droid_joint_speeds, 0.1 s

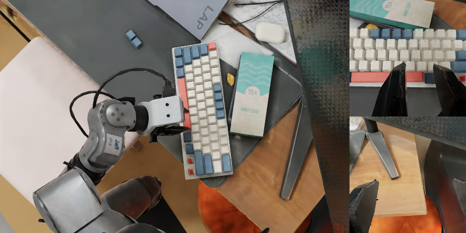R joints 28 -9 7 -46 8 26 6, 230 -134 96, 92 19 -33, 20 -98 -2, 80. L joints 5 10 20 -51 35 59 -75, 224 172 81, 69 -38 -61, -49 -87 -1, 29. Camera 125 65 878, 11 15 -98, 82 -57 0

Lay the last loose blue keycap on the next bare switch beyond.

[0.00, 0.00, 0.00, 0.00, 0.00, 0.00, 0.00, 0.00, 0.00, -0.03, -0.05, -0.01, 0.03, -0.02, 0.03, 0.65]
